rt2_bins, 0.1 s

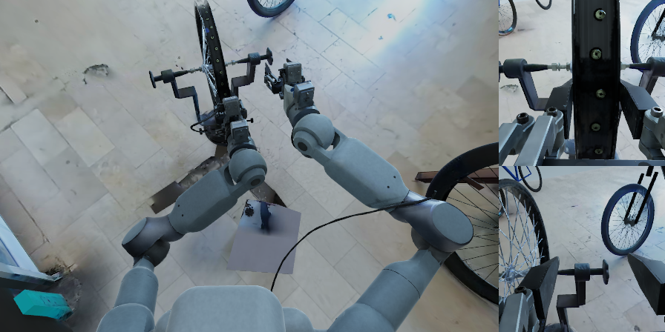R 748 -113 648, 93 24 -28, 24 -97 -2, 63. L 697 44 572, 94 25 -25, 25 -97 -2, 37. Camera 73 -27 1507, 38 0 -92, -1 -100 0

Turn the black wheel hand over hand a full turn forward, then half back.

0 112 128 107 129 121 129 94 137 130 139 126 133 129 171
